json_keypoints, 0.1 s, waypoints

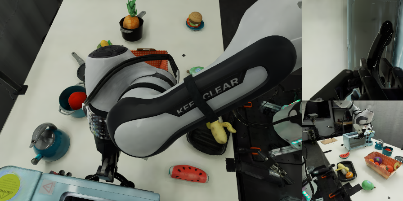R 654 252 185, 3 49 -87, 7 87 49, 30. Camera 551 312 748, 2 -46 -89, -100 -8 2
{"arm": {"points": [649.8, 193.8, 290.0, 652.2, 230.8, 173.2, 655.6, 274.0, 197.5]}}

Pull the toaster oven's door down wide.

{"arm": {"points": [646.0, 174.0, 285.7, 648.8, 210.5, 168.7, 652.1, 253.8, 192.8]}}
